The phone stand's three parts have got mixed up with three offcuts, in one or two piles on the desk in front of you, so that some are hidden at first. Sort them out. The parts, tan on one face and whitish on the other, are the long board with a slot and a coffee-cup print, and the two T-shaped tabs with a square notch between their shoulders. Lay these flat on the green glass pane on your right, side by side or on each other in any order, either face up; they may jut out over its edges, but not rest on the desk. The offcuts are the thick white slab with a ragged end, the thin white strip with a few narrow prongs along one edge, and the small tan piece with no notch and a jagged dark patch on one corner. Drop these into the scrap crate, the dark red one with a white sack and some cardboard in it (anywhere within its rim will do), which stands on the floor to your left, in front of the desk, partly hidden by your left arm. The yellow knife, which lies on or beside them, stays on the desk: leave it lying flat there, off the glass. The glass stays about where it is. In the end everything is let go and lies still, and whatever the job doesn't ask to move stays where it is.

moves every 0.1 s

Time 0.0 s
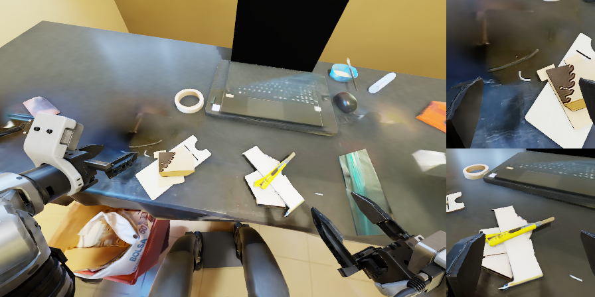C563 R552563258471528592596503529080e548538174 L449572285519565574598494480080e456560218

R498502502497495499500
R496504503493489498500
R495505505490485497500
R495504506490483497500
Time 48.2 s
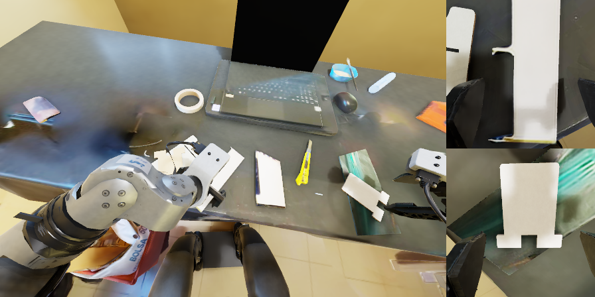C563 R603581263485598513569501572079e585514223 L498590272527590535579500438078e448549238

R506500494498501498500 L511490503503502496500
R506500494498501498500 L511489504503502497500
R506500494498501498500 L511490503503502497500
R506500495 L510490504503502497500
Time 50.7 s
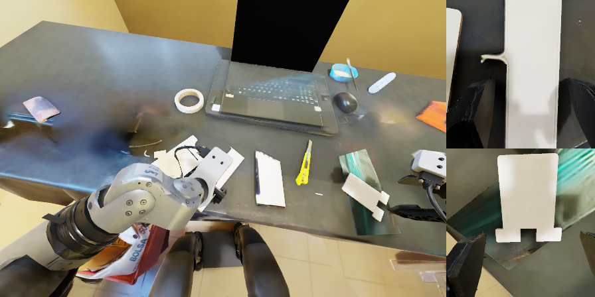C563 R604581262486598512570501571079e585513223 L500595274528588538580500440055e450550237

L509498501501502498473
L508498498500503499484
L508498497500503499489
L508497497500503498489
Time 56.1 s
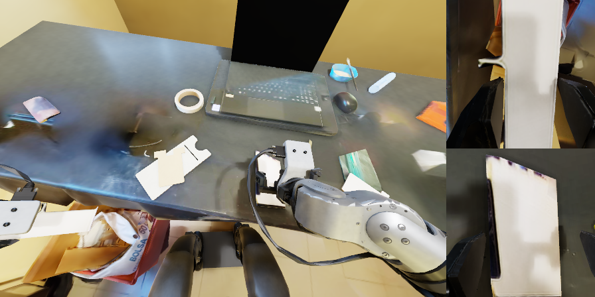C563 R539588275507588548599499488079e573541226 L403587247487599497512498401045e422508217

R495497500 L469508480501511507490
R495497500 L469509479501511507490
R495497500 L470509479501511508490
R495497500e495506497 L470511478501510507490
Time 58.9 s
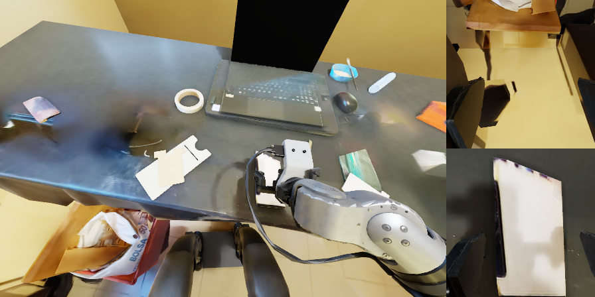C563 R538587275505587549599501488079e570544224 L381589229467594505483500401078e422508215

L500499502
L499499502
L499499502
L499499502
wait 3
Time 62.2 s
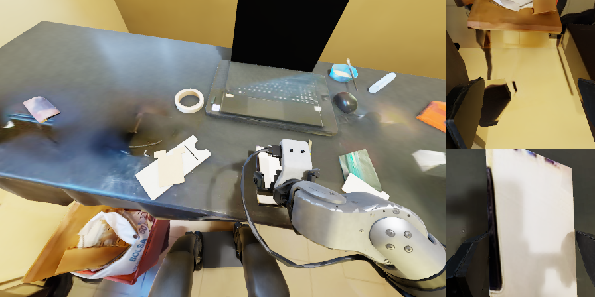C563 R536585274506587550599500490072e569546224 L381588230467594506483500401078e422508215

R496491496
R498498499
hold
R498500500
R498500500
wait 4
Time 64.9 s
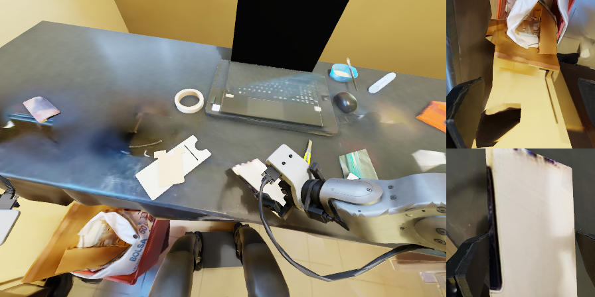C563 R531584269464587534572503569072e579531228 L403582248486599498506499400078e422505216

R499504499502477499490 L539494529502492491500
R499505500502478499490 L538494528502492491500
R501506500501478499490 L539495529502492491500
R501506499501478499490 L539495528503492491500
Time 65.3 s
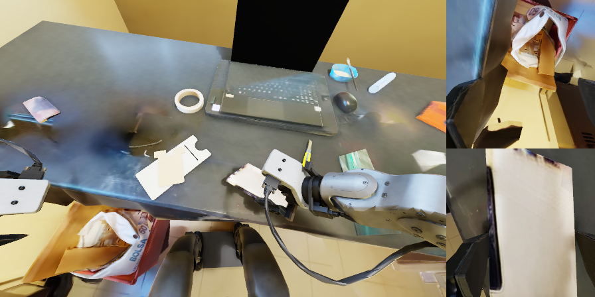C563 R529586268455587523551503586072e579528230 L415581256495600497517498401078e422507218

R502511500502482499490 L540495528503492491500
R502516501502486499490 L540495527504493491500
R502519502502492499490 L541496527504493491500
R502519503502496499490 L542496526504493492500
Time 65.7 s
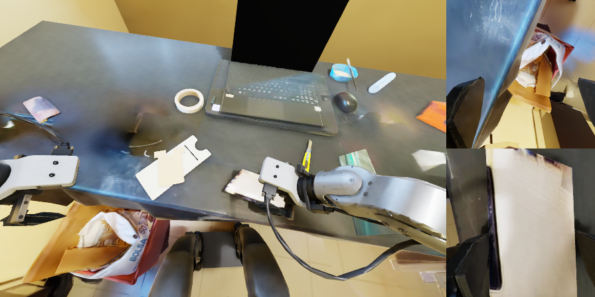C563 R529591267452586516537503593072e579528231 L427580263505600499527498404078e422512223

R502512504 L542497526504493492500
R503506503 L542497525504493492500
R503502502501500499514 L542498524505493492500
R502500503501500500508 L541497524506493493500
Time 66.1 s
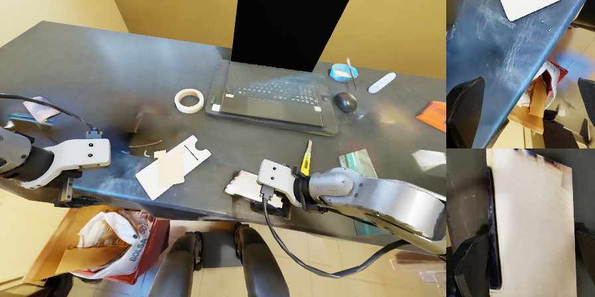C563 R529593267453586516536502593073e578530232 L439581269512599501535497406078e424516228

R503500503501500500506 L542498524506494493500
R503500502 L541498524506494493500e511523518
R503490502 L543498523506494492500e513524518
R503480502 L542497525507493493500
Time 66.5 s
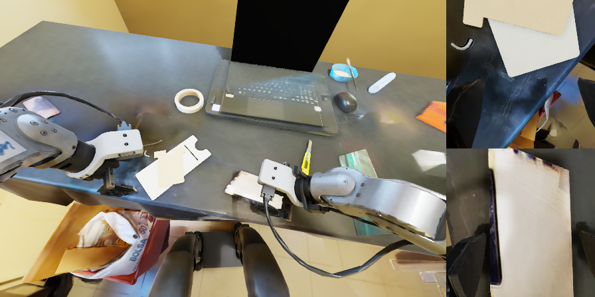C563 R529592267453587516536502593079e579529231 L454584275521598505544495410078e428525235

R510472503501502499500 L540496526508493494500
R515470503501503499500e510482491 L542496525507494493500
R526478503500505499500e511482486 L541496525507493493500
R531485504500506499500 L541495525507493493500
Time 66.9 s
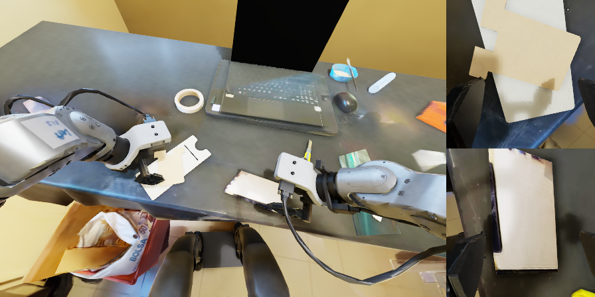C563 R534585267455588517538502592079e582523229 L466585280525596511551496414078e434531240

R535490506501506499500 L540495525508492493500
R536491507502507499500 L539495525508493493500
R537492507502507499500 L542494525509493493500
R537492507501507499500 L540495524508493494500
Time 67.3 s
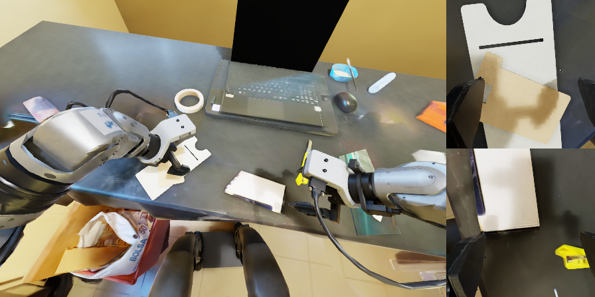C563 R547583267458589519545502589079e584516224 L479587286530594518558496419078e443538244

R538492507501507499500 L542494525508493493500
R540492507501507499500 L540495525508493494500
R540492507501507499500 L539493526509493494500
R539491507502507498500 L537493524509494494500
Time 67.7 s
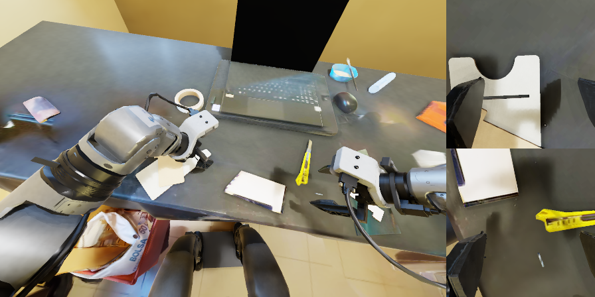C563 R561581267460589521552503585079e585511221 L493590292534591525566496425078e454543247

R528493506502505498500 L527491519508497495500
R525493505501505498500 L516488514507499497500
R525494505501505498500 L509487510506501498500
R527495504501505498500 L511487508505502498500
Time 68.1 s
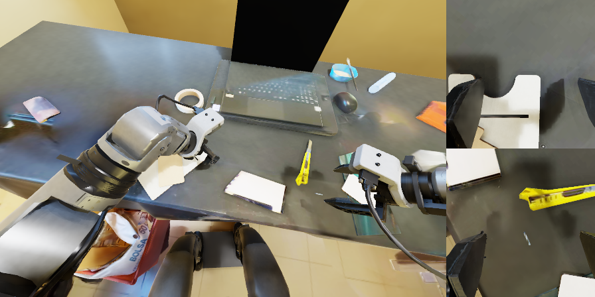C563 R568580268462590523557503582079e585509220 L495591295534590529569497428078e458544247

R522495504501504498500 L511487507505502497500
R519495504501503498500 L511487507504502497500
R518495503501503498500 L512487507505502497500
R517496503501503498500 L511488506504502498500
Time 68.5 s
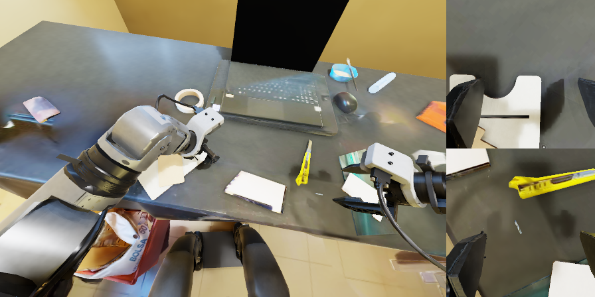C563 R573580268463590524559502581079e585509220 L495591295534590529569497428078e458544247

R516496503501503498500 L511487506504503498500
R515496503500503498500 L511488506504503498500
R515496503500503498500 L511488505504503498500
R514496503501502498500 L510488506505502498500
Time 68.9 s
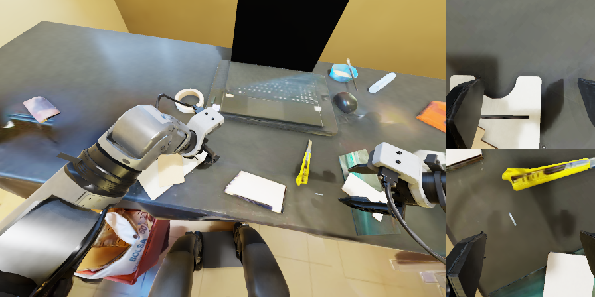C563 R576579268464590524560503580079e585509220 L495590295534590529569497428078e458544248

R511496503 L511488506505502498500
R508496503 L511488506505503498500
R507497502 L511488505504502498500
R507497502 L511488505504503497500
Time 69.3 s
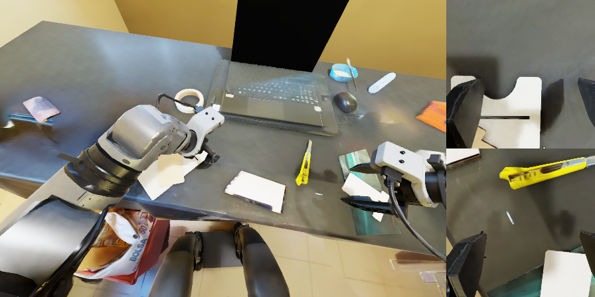C563 R576579268464590524560502580079e585509220 L496590295534590529569498428078e458544248

R507497502 L511488505504502497500
R507498502 L511488505504503497500
R507497502 L511488505504502498500
R507497502 L511489505504503498500
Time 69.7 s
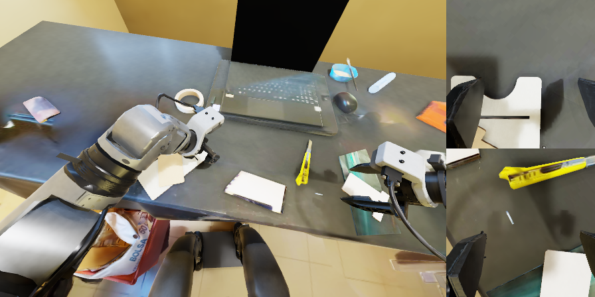C563 R576579268464590525560502580079e585509220 L496590295534589529569497428078e458544248

R507497502 L511489505504502498500
R506497502 L511488505505503497500
R507497502 L511488505505502498500
R507497502 L511488505504503497500
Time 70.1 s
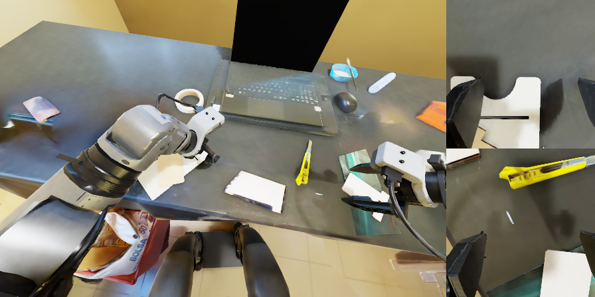C563 R576579268464590525560502580079e585509220 L496590295534589529569498428078e458544248

R506497502 L510489505504502498500
R506497502 L510489505504502498500
R507498502 L510489506504502498500
R507497502 L511489505504502497500
R507497502 L510494504504503497461
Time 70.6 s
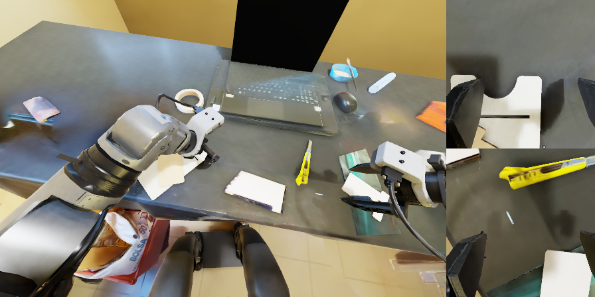C563 R576579268464590525560502580079e585509220 L495590295534590529569497428072e458544247

R507497502 L509498504504503497461
R507497502 L509502504504502498474
R507497502 L508504503504502499493
R505498502 L509503504504502499500
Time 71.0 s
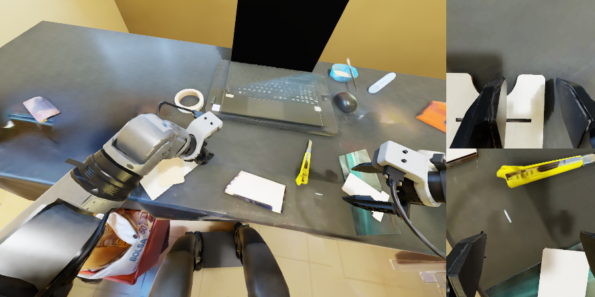C563 R577578268465590525561501579079e585509219 L495594295534589529569497428040e458545246

R503499501 L511500505504503498500
R502499501 L511498505504503498500
R502500500 L510497502502502498471
L509497500502502499471
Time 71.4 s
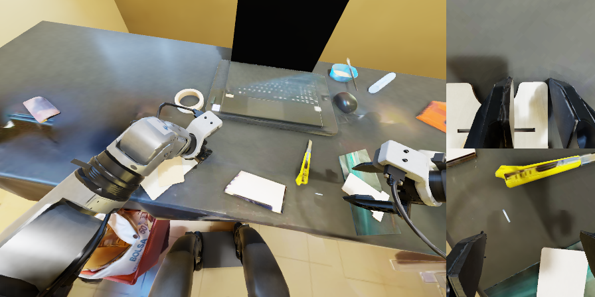C563 R578578268465590525561501579079e585509219 L495595297534588533569501428026e458546246

L510497497500503498483
L510497497500503498489
L511497497500503498489
L511496497500503498489
L511494497500503498490
L511491497500503498490
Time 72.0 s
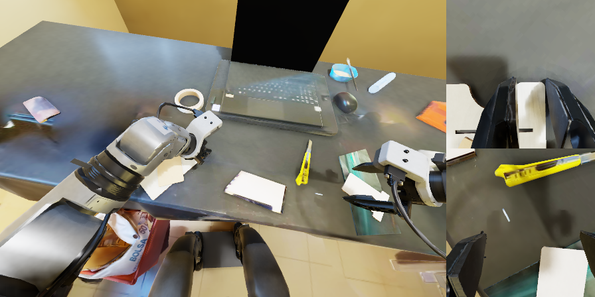C563 R578578268465590525561501579079e585509219 L495595297534588533569500428023e458545246

L511488497500502498490
L511485498501502498490
L511486500502502498490
L511486503503503497490
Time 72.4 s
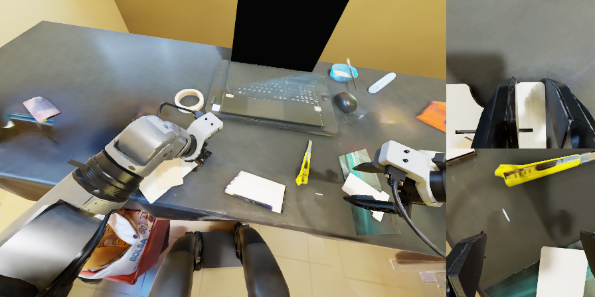C563 R578578268466590525561501579079e585509219 L495594295533590530569499428023e458545246

L511488505503502497490
L511488505503502497490
L512488505504502497490
L512487506504503497490
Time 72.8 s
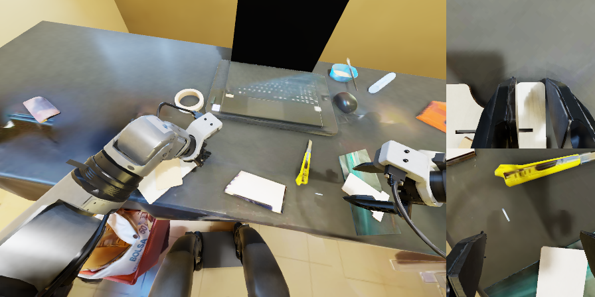C563 R578578268466590525561501579079e585509219 L494594295533590529569498428023e458545246

L512487506504503497490
L512488505504503497490
L512487506504502497490
L512487506505502497490
L511488506504502497490
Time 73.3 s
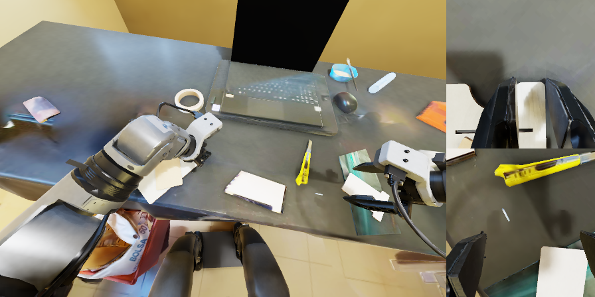C563 R578578268466590525561501579079e585509219 L495594295533590529569498428023e458545246

L512487506504503497490
L512488505504503497490
L512488505504503497490
L511488506505503498490
L511488506504503498490
L518488503504502498490
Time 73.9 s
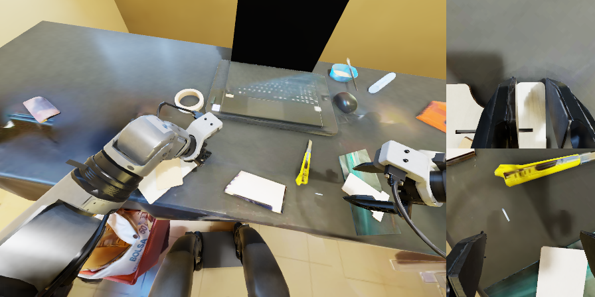C563 R578578268466590525561501579079e585509219 L495594295533590529569498428023e458545246

L524488501504500498490
L530487499504499497490
L533487498504499497490
L532488497504498497490
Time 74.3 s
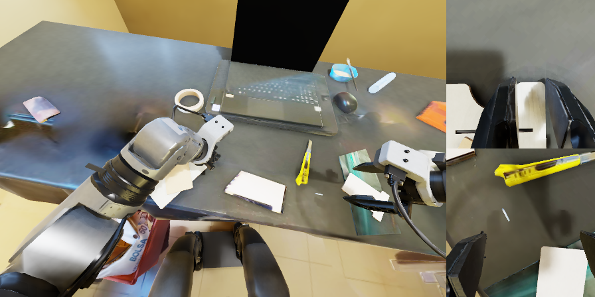C563 R578578268466590525561501579079e585509219 L502594292533590530571497430023e463547246

L533488497504498498490
L529489498505497499490
L530489498505498498490
L522492499504499498490
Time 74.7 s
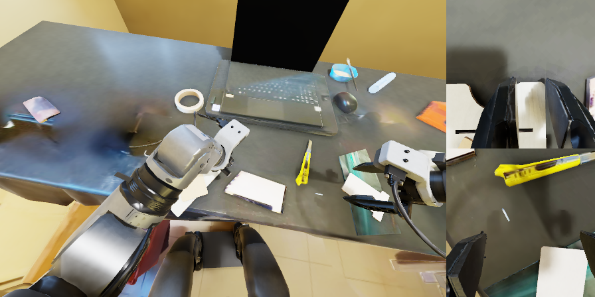C563 R578578268466590525561501579079e585509219 L510594289532589532574498433023e470549244

L517494502504500498490
L512493503504501498514
L513491503504502497514
L512490503503502497510
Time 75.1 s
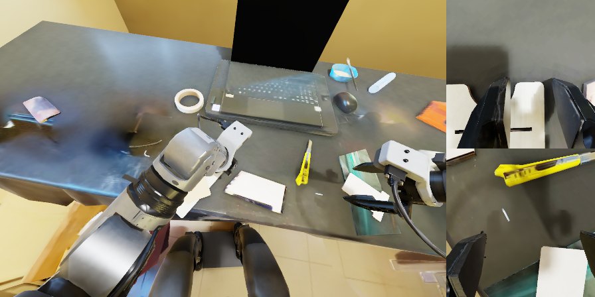C563 R578578268466590525561501579079e585509219 L511595289531589533575499433035e472550243

L511490503503502498500
L511490503503502498500
L511490502503502498500
L511490502503502498500
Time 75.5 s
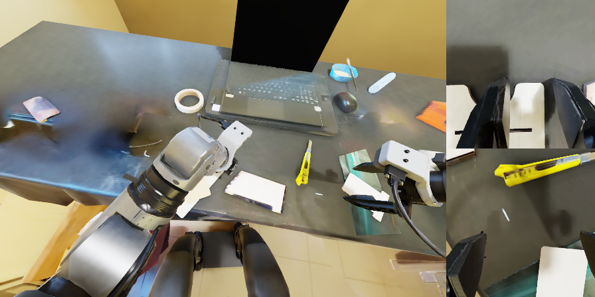C563 R578578268466590525561501579079e585509219 L511595289531589533575499434035e472549243

L511480502503502497540
L511469502503502497540
L515463499504507497530
L521463495504512497511
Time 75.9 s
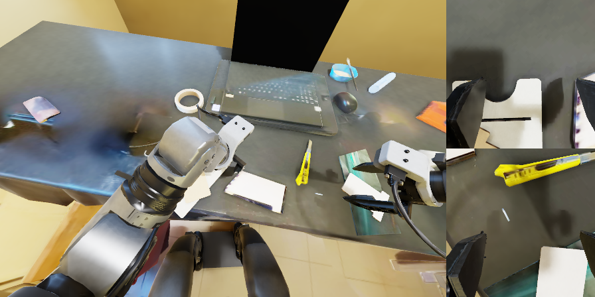C563 R578578268466590525561501579079e585509219 L511589289531590532573499432076e472548245

L524475490503519498500
L523485488502523499500
L522491487502525499500
L525492486502526498500
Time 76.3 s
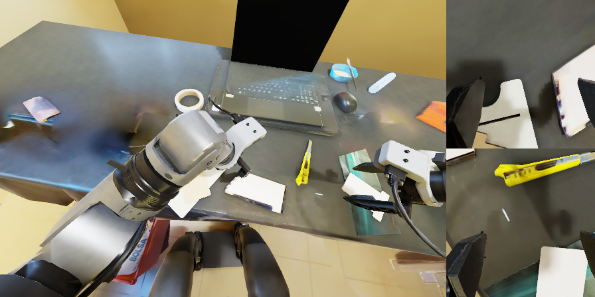C563 R578578268466590525561501579079e585509219 L515586285536590523556499417078e469544249

L526493485502527498500
L525493485502527498500
L524493485501527498500e498481513
L523493485501527498500e501481512
